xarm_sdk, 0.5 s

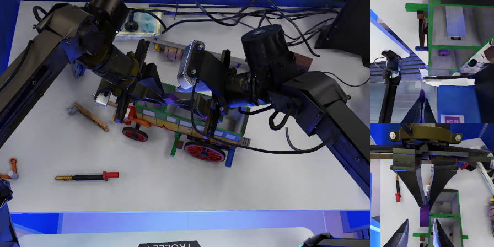R 289 -30 272, 21 79 -58, 96 -27 -2, 29. L 300 7 234, -20 -67 -71, 96 -28 -1, 5. Camera -4 10 856, 38 -7 -92, -4 -100 6
right.set_servo_cartesian([288.6, -29.7, 272.5, -178.5, -54.7, 73.3])
right.set_gripper_position(276)
left.set_servo_cartesian([300.0, 6.7, 233.6, -179.5, 44.8, 74.0])
left.set_gripper_position(50)

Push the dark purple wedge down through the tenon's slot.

right.set_servo_cartesian([294.1, -17.9, 262.3, -179.2, -54.7, 73.4])
right.set_gripper_position(271)
left.set_servo_cartesian([300.0, 6.6, 233.8, -179.7, 44.7, 73.8])
left.set_gripper_position(0)
